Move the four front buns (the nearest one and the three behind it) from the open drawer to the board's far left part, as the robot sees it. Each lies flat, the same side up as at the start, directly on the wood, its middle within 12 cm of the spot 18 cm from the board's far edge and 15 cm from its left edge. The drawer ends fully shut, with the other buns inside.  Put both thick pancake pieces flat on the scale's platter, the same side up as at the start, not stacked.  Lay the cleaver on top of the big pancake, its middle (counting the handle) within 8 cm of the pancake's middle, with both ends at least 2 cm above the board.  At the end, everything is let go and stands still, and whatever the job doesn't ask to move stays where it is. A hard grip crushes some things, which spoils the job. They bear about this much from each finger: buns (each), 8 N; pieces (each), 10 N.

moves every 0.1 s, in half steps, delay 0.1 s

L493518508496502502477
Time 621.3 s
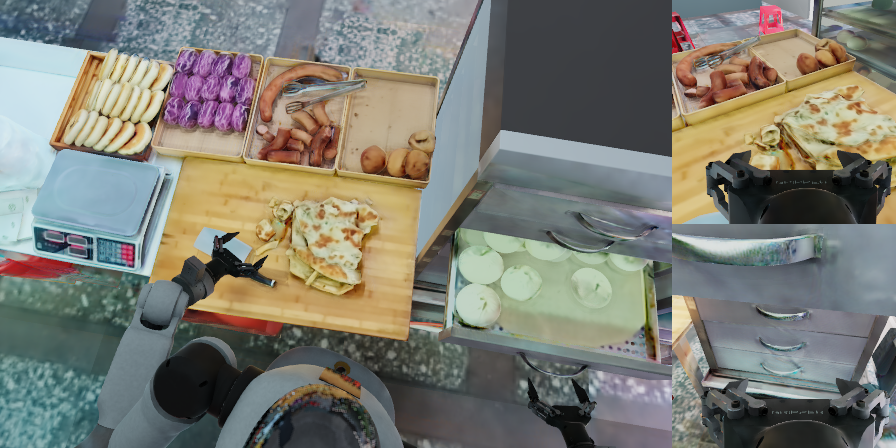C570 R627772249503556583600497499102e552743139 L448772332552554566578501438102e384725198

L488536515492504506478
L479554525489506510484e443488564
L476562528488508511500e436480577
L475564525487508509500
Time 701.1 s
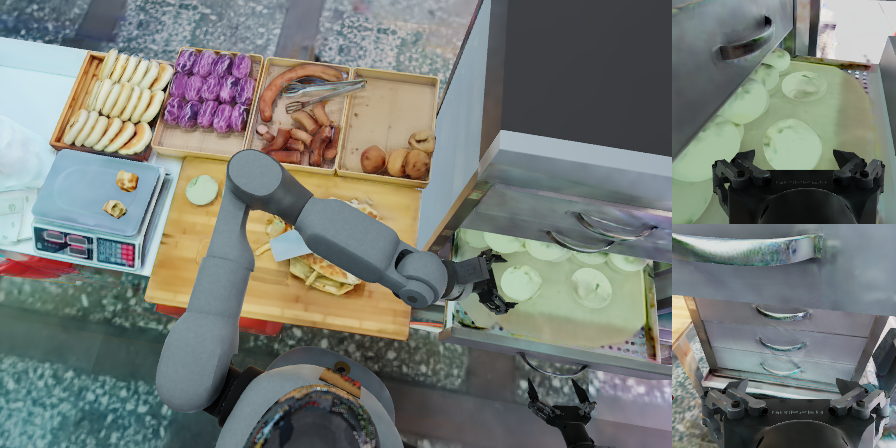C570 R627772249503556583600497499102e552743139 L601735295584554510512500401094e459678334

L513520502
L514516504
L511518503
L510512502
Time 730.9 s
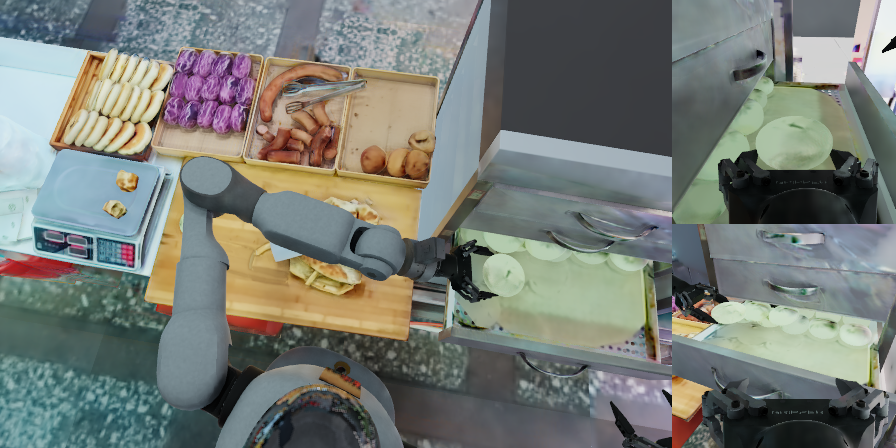C570 R638712242482545588598498520102e580690124 L587726297592539495495500400086e433689335

L428498504
L430498508
L430502508
L430502510
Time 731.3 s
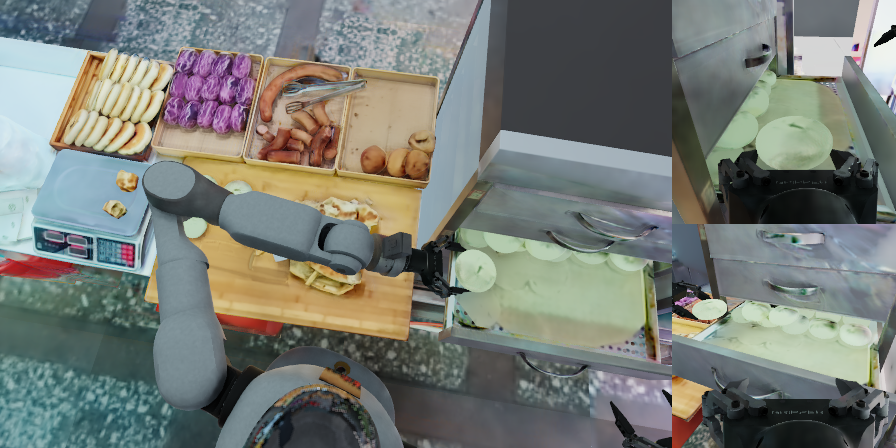C570 R638712242482545588598498520102e580690124 L574726299592539495495500400086e418689332

L431506511
L432508513500498500500
L431510516
L431512514
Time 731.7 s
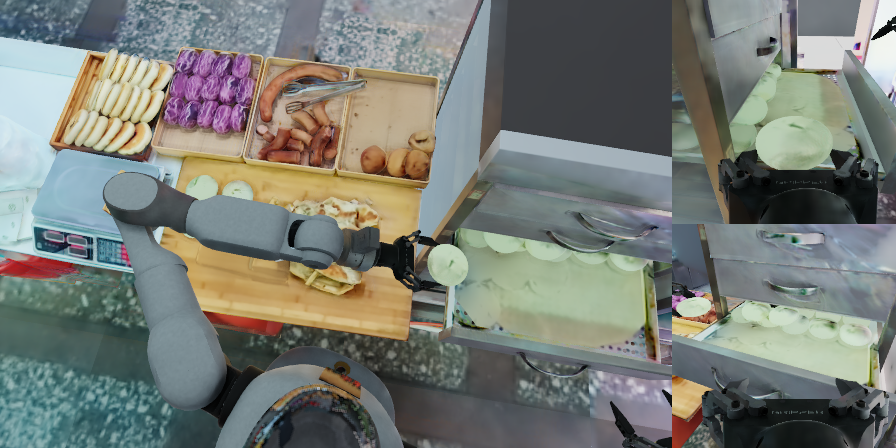C570 R638712242482545588598498520102e580690124 L558727303592539496496500400086e400688325

L432514518500498500500
L433516519
L435518518499498498500
L435520523
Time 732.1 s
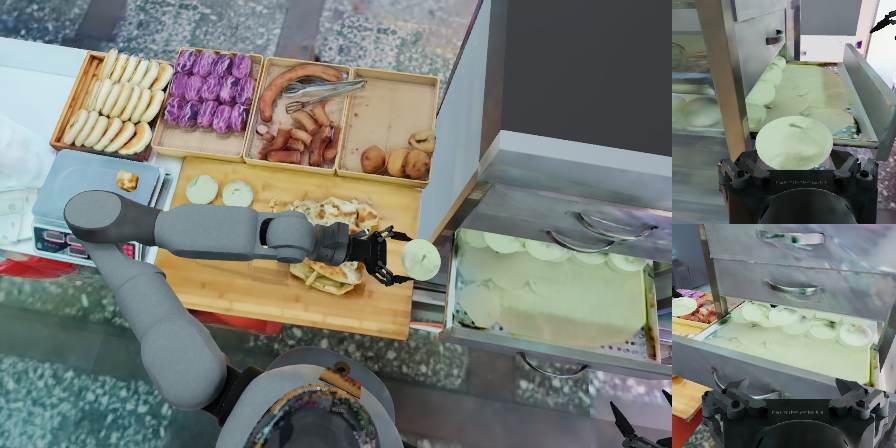C570 R638712242482545588598498520102e580690124 L544730307592539497497500400086e385687314

L435522523500496500500
L437522526
L438524524498496501500
L438524528
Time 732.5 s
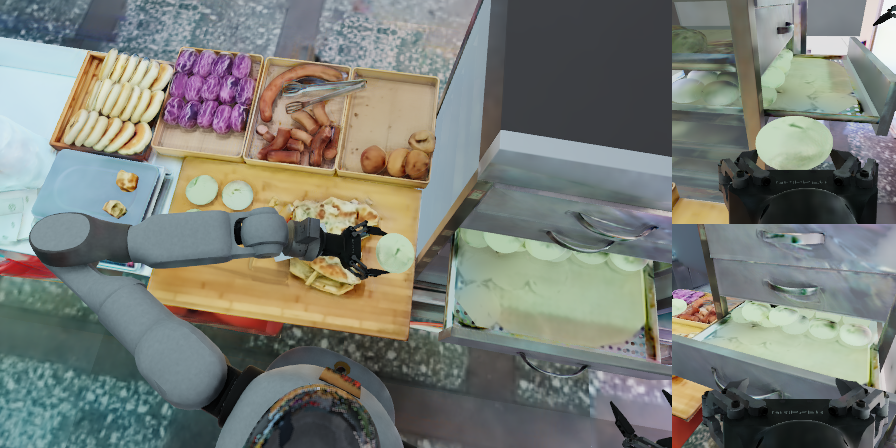C570 R638712242482545588598498520102e580690124 L531734312592539499499500400086e373686302

L436524529500496500500
L437526531500494500500
L436528529500494500500
L436528529500492500500
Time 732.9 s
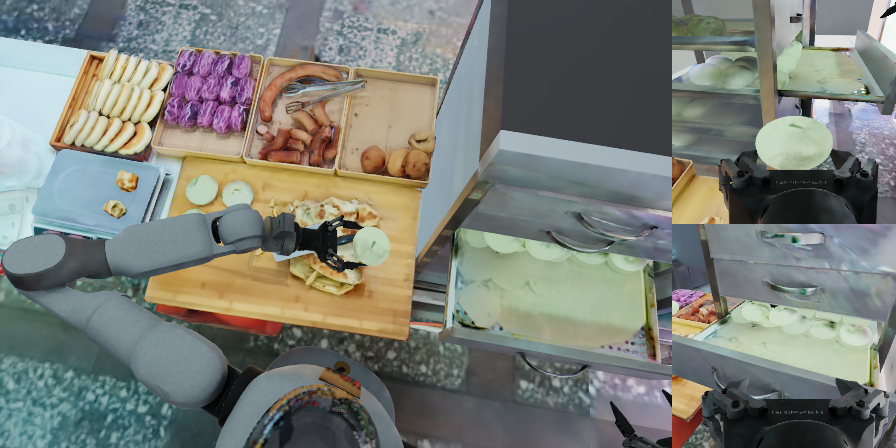C570 R638712242482545588598498520102e580690124 L518739317592539502502500400086e366685290

L436528529500492500500
L437528526500492500500
R499514498500506500460 L435530527498490501500
R500528496499512498460 L434530526498488501500e486466460
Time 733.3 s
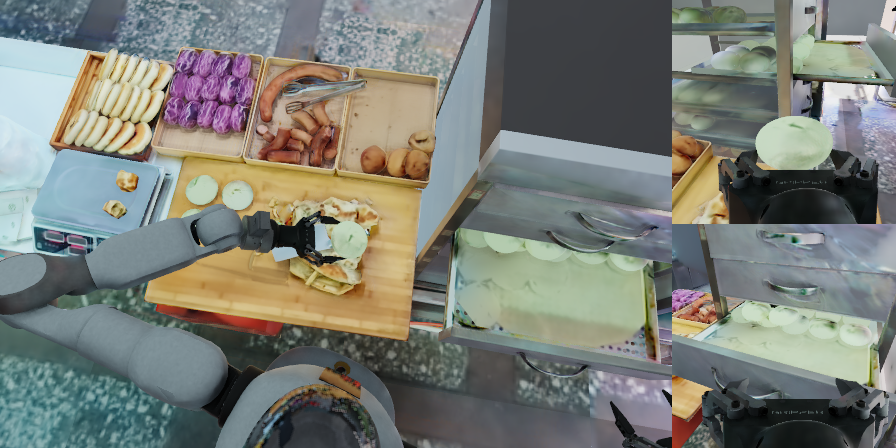C570 R638712242483545588598498520097e580691124 L506744323592539507507500400086e361682280

R496536493498514501460 L437530526500488500500e490462464
R494548494498518501460 L437532526500486500500
R494562494498522501460 L434532526500484500500
R492568493498524501460 L433534524498482501500
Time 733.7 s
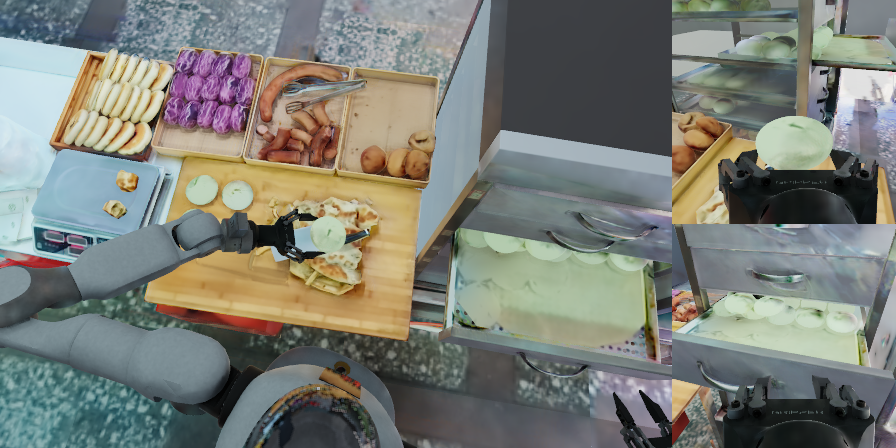C570 R639720241495546589600498507041e573692121 L493750328591538515517500401086e358676272

R493566504498524501473 L435534523498482501500
R493564513496524502486 L435534523500480500500
R491562518496524502500 L435534523501480502500
R494542528499514503500 L436536520499478503500
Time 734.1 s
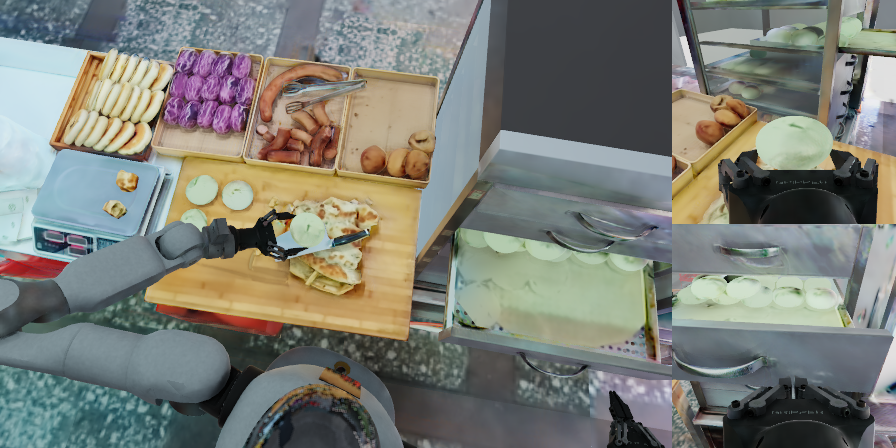C570 R640734241512548587599497488003e565696119 L480756333588538528530500405086e357672265

R496522539501506502500 L436536520500476500500e503470489
R503512544 L437536518500476500500e504470495
R500508543 L435538518498474501500
R503504544 L435536518498472501500
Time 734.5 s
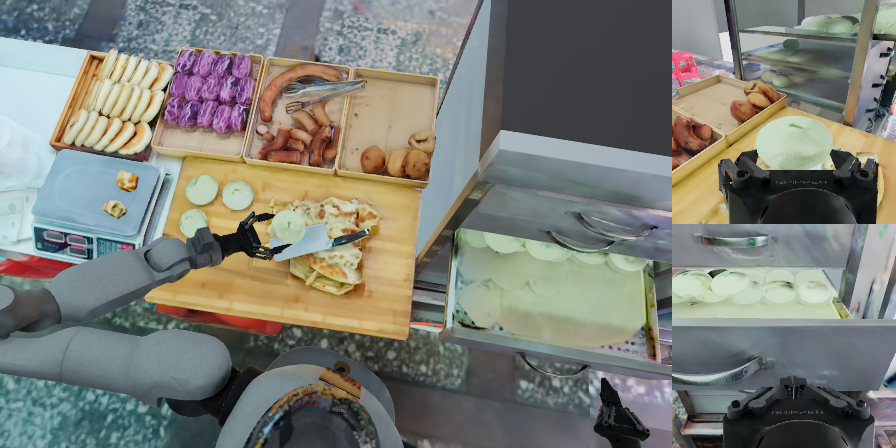C570 R640738248516548586598498483002e567698120 L468763338582539542546500411086e357667263

R505502552e546488514 L436538516498472501500
R506502558e555484518 L436538516500470500500
R505500565500500500505 L436538516500470500500
R506500567500500500505 L437540513498470501500
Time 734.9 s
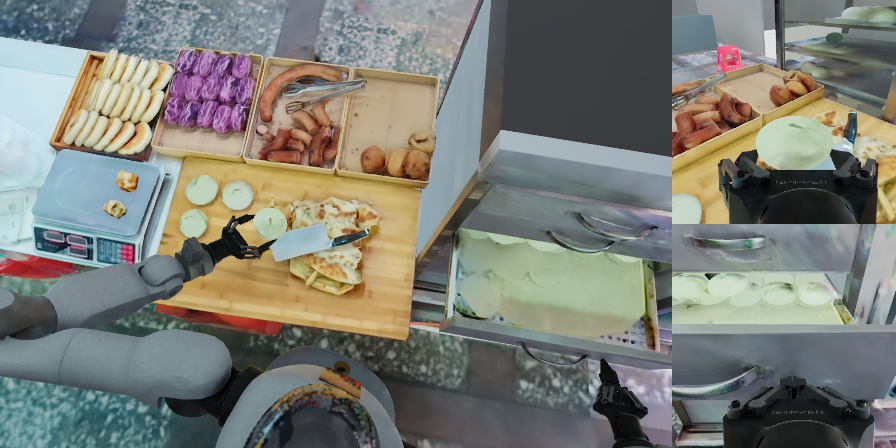C570 R642739258517548586598498482001e576697123 L455770343571539559564500423086e358666262

R505500570500498500505 L439538514499470498500
R505500570500498500505 L441538513499472498500e503508523
R507500569e565482538 L438540515498472501500
R507500569e564476541 L438540515498470501500
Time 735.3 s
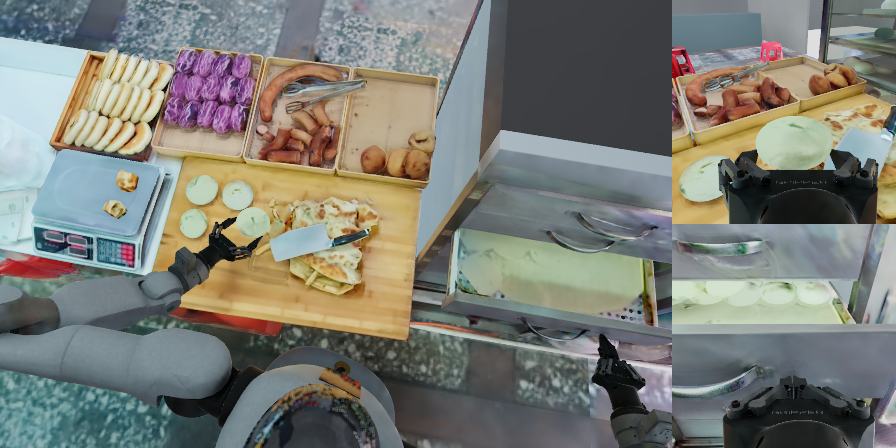C570 R645739272518548586598498481002e588697129 L442777347557538573579500439086e358667265

R507500569 L439540514500472500500
R507500569 L441540513500472500500
R507500569 L442546515500474500500
R507500569 L450552513500478500500
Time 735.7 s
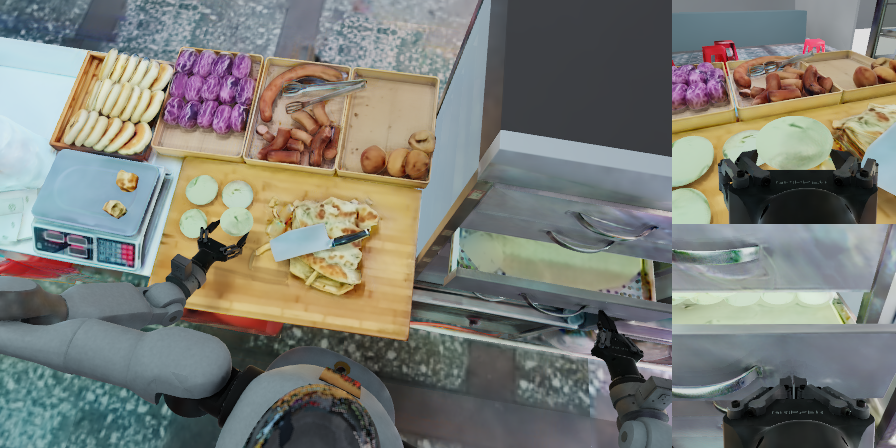C570 R647739285518548586598498481003e600693138 L430785350540539583590500457086e359671271

R507500569 L451554515498480501500e507538539
R506500562 L464554510500488500500e505542527
R506498554 L479550507500494500500
R505498543 L486546503
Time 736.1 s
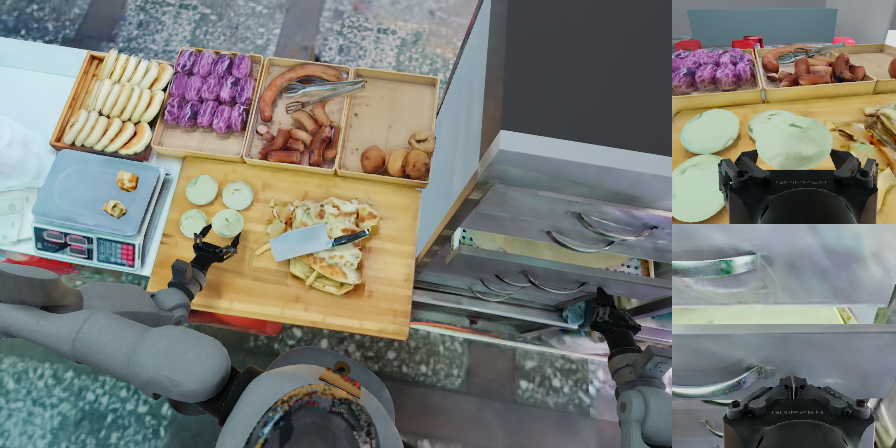C570 R649740297517548586598498481003e610691148 L422796353530539587595499468086e360679277

R501498524 L491522505
R501498520 L495518503e494526485
R504500520 L499522503e493530483
R503500523 L496524500
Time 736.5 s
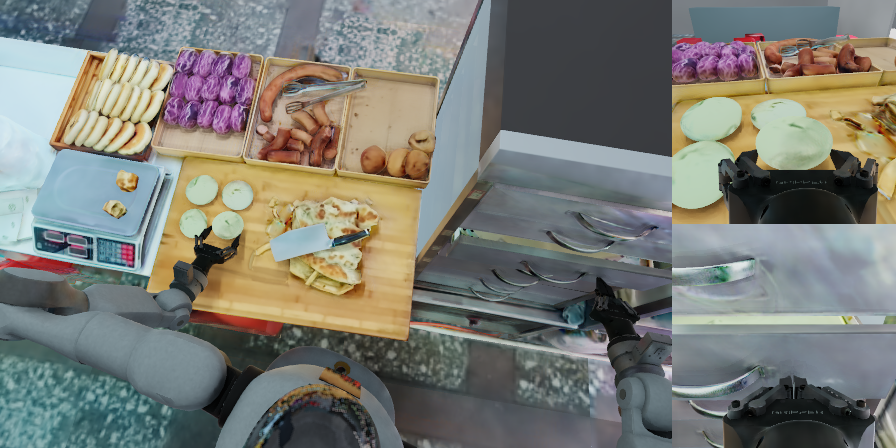C570 R650740302517548586598498482003e614689153 L421801353529539587595499468086e359684277

R503498519 L498518501
R503498514 L499514503e489528458
R502498512 L496512502e482534432
R501498511 L494510501
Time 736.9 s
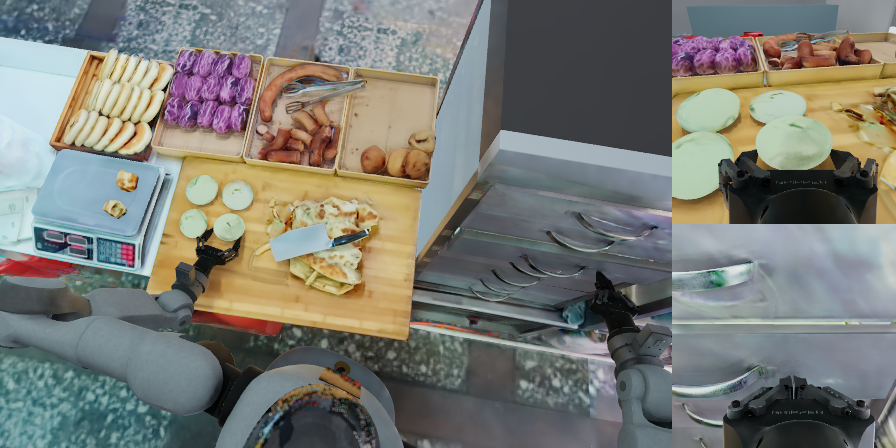C570 R650740306517548586598498482003e616688156 L420805353530540587595500468086e358689273

R501498511 L500508504
R502498512 L501510502e492532446
R501498511 L497510499e491536432
R501498506 L495502503
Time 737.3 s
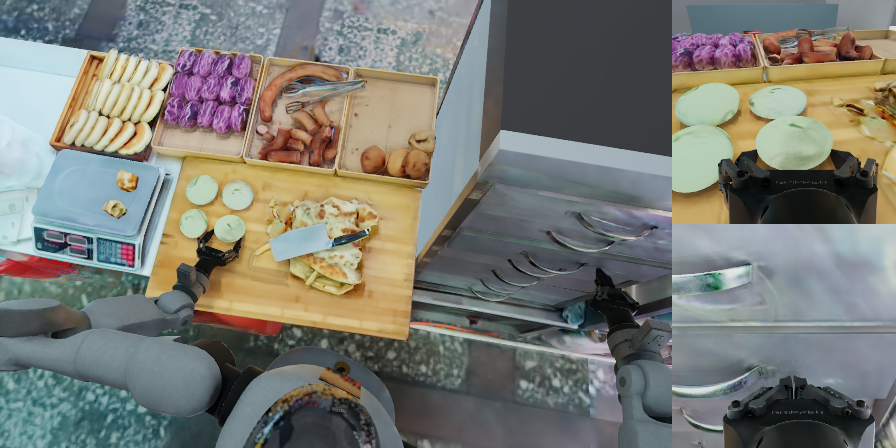C570 R651740308517548586598498482003e617687157 L420807353530540587595499468086e357694264

L499496507
L502496504
L501498502
hold
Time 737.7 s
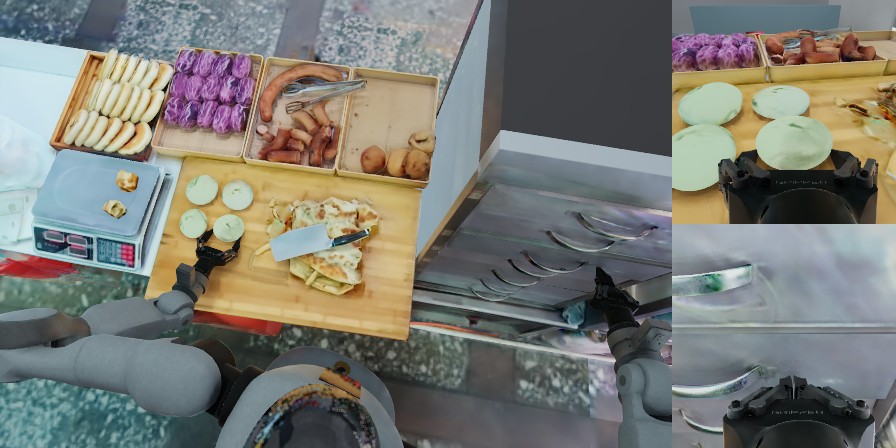C570 R651740308517548586598498482003e617687158 L420807353529539587595499469086e356696259

hold
R500498504
R501500506
R500500509 Le499524451
R501500511 Le500530436
R501500511 L494498501
R500500509 L502498504
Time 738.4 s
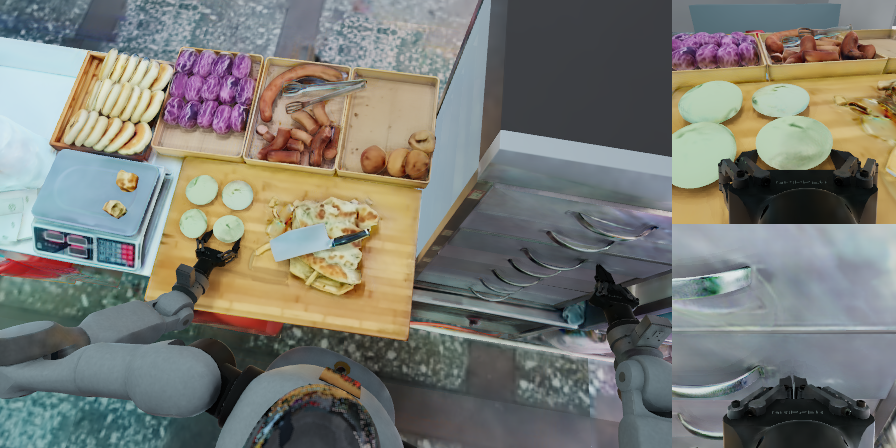C570 R651740310517548586598498482003e618686159 L420807353529539587595500468086e356699253

R502500508 Le503524458
R500500509 Le504526448
R501500511
R500500500 L500500500
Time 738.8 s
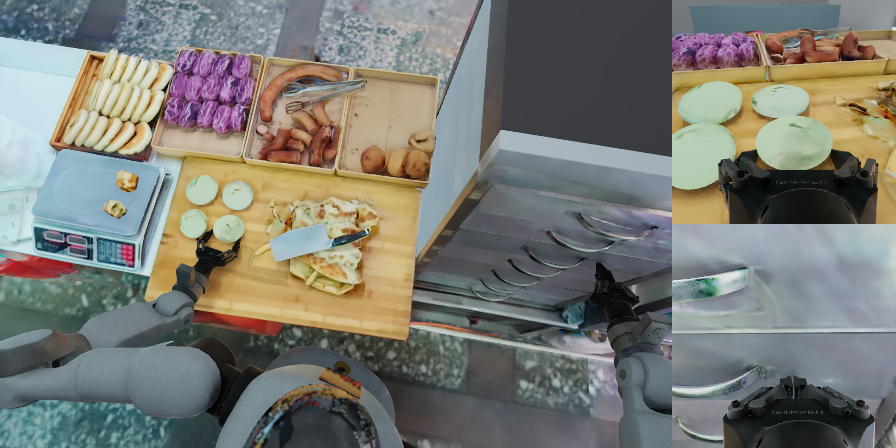C570 R651740311517548586598498482002e619686161 L420808353529539587595499469086e356701249

R500500500 L500500500
hold
hold
R496502480 L500500500500500500516
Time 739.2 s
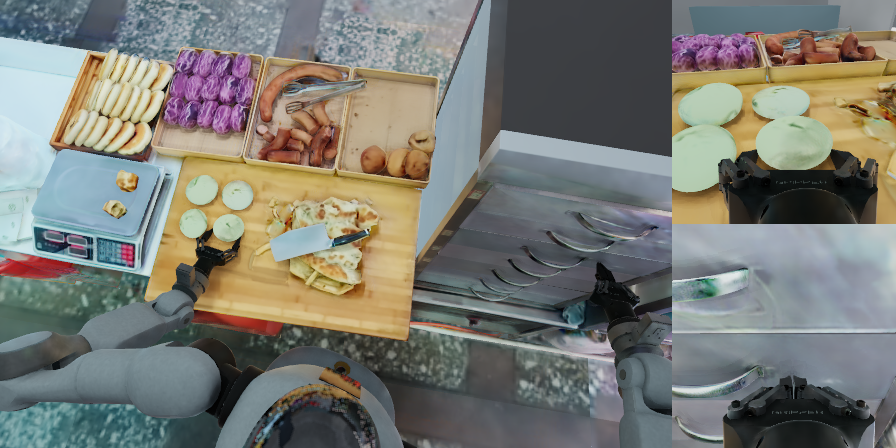C570 R652740311517548586598498482003e618686160 L420807354529539587595500468086e356701248

R492502459 L500500500500500500516e500502496
R490498442499502503540 L500500500500500500512
R488490439499502503540
R487484432500500500540 L499486494
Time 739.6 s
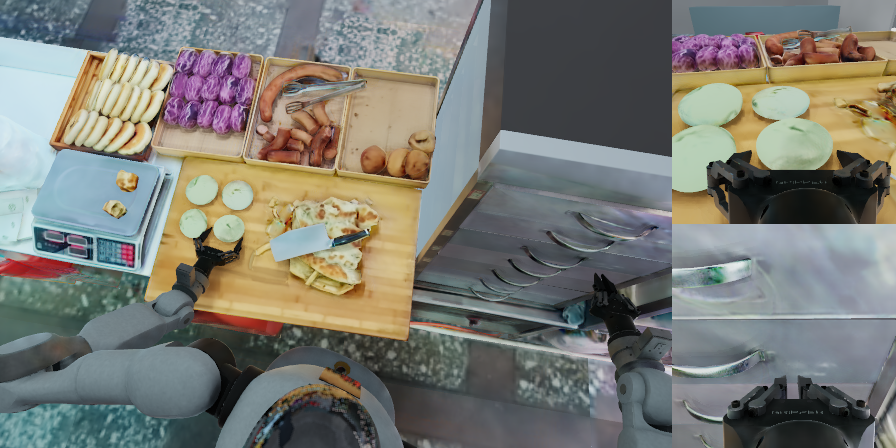C570 R650740302517549586598498482023e614689153 L420807354529539587595500468101e356701247

R485482429500500500540 L496472488e498482471
R489484436500500500540 L498470488e498482467
R494490467500500500540 L495454482
R499498489500502500530 L495438478
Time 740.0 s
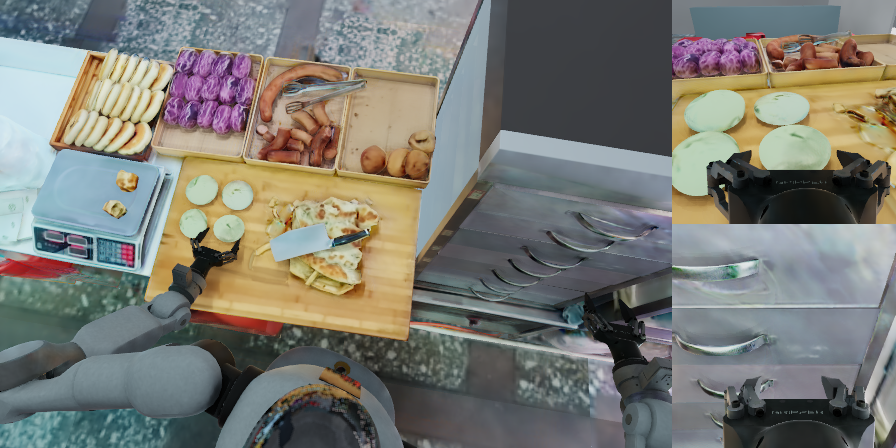C570 R648737290517548586598498482078e605693143 L419802352529539587595500468101e356698243

R496502497500500500517 L497440477
R496504497500500500507 L498442479
R498504496e502486499 L499444480
R498506496e502484499 L498452483
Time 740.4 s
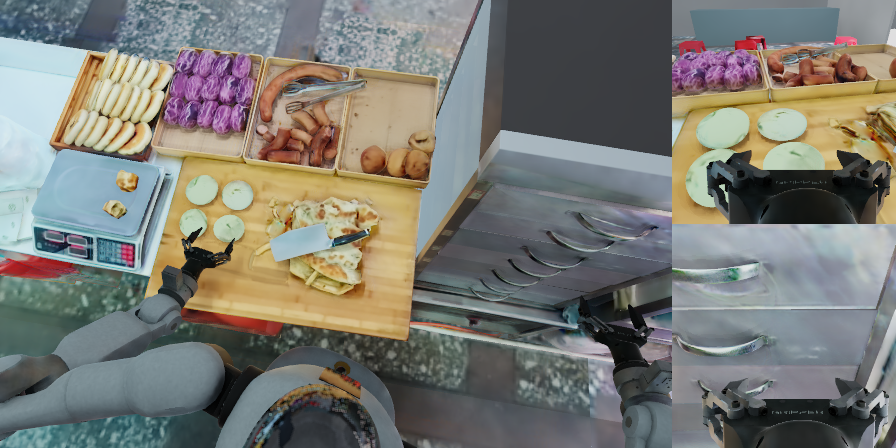C570 R648736290517548586598498481101e604693142 L417790348529539587595500468101e356688236

L500462487
L499470489
L500476491
L499480494
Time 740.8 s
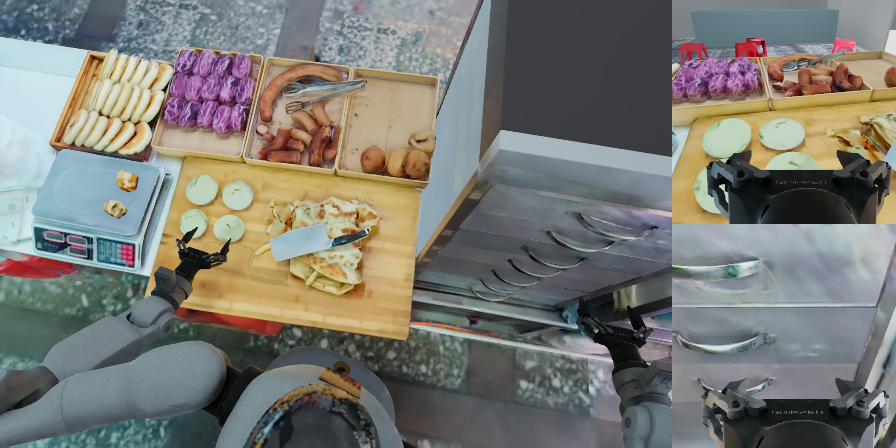C570 R648737290517548586598498481101e604692142 L417783345529539587595500468101e357682230

L499486494
L499488494
L499490494
L498490496
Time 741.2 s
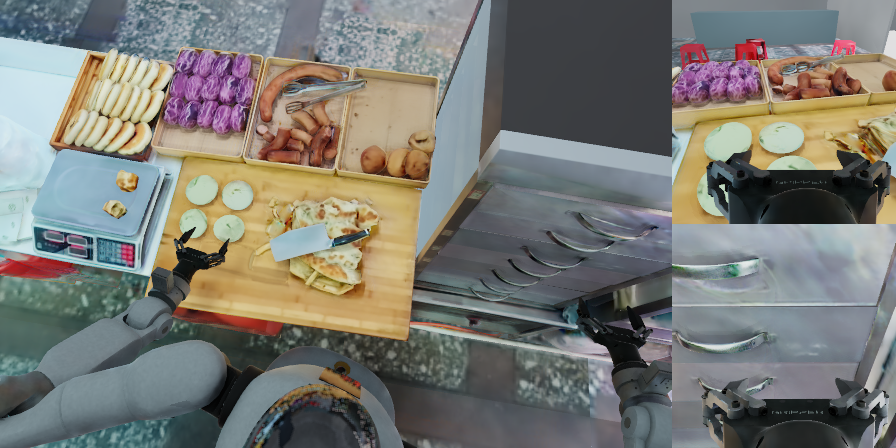C570 R648737290517548586598498481101e604691142 L417780344529539587595500468101e357680227

Re503486501 L500490496
Re503484501 L499490494
L500494496
hold
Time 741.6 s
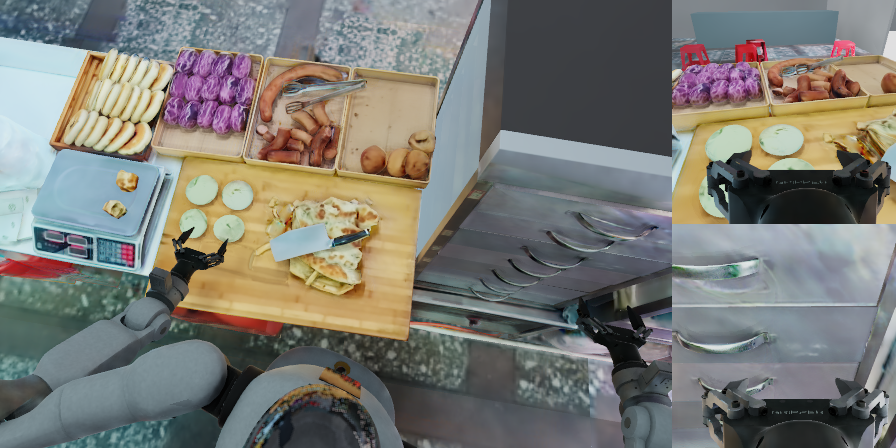C570 R648737290517548586598498481101e605690142 L416778344529539587595500468101e358678226

hold
hold
hold
hold
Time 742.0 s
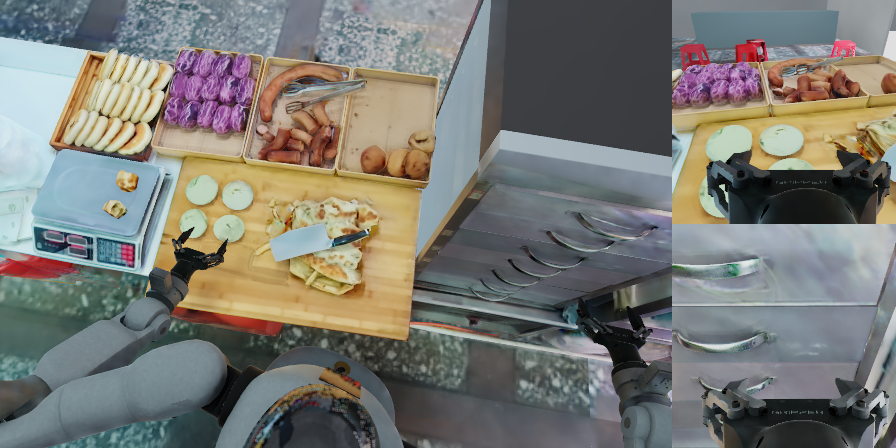C570 R648737289517548586598498481101e605689142 L416777343529539587595500468101e358678225

hold
hold
hold
hold
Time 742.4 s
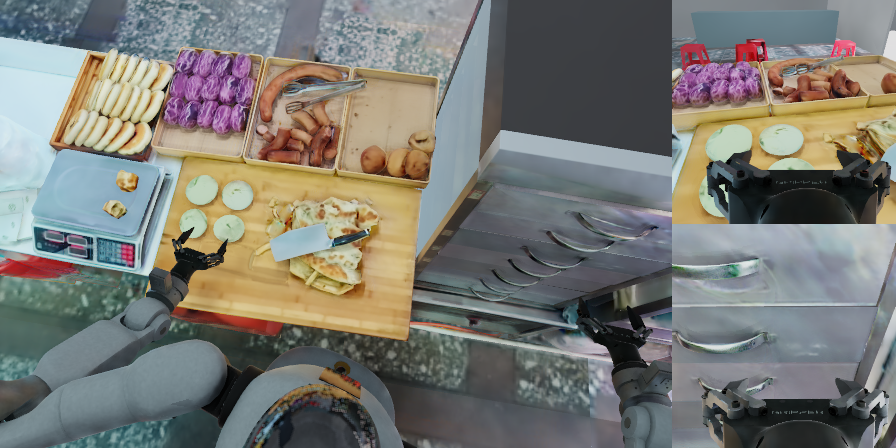C570 R648737290517548586598498481101e605689142 L416777343529539587595500468101e358678225

hold
hold
hold
hold
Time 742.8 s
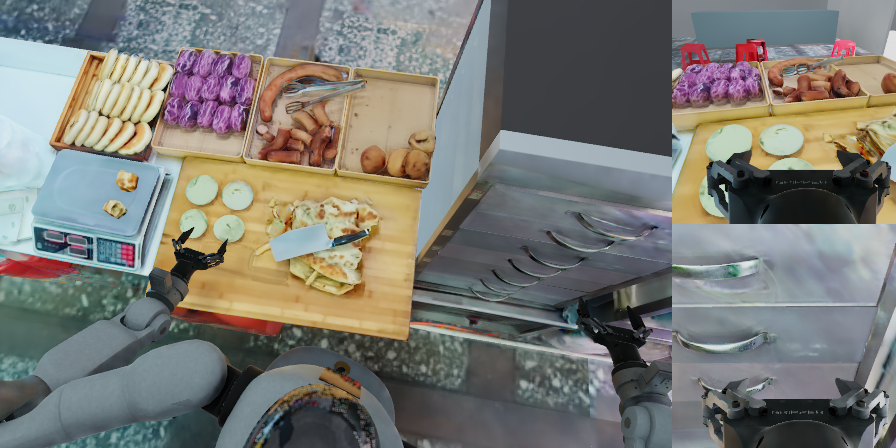C570 R648737290517548586598498481101e605689142 L416777343529539587595500468101e358678225

hold
hold
hold
hold
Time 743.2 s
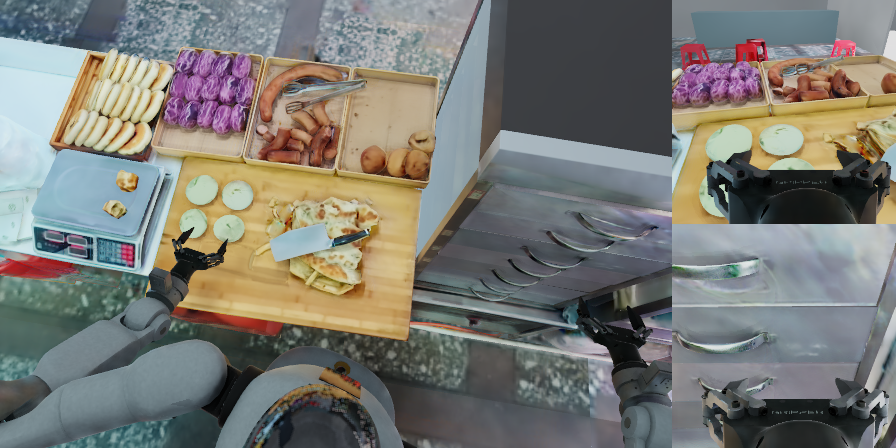C570 R648737290517548586598498481101e605689142 L416777343529539587595500468101e358678225

done
